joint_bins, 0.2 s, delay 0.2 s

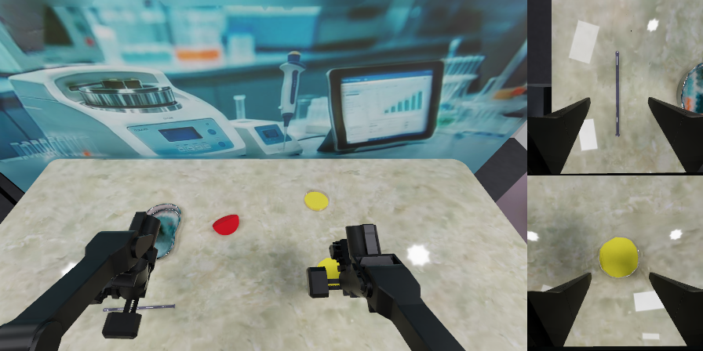R joints 4 73 42 -34 -1 0, 282 -201 60, 41 4 -91, 7 -100 -1, 86. L joints 2 84 53 -59 -17 -91, 229 281 57, -2 29 -96, 100 6 0, 86. Camera 13 -18 701, 69 1 -72, 1 -100 0

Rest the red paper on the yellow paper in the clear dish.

139 143 144 133 129 129 255 128 128 128 128 128 128 255
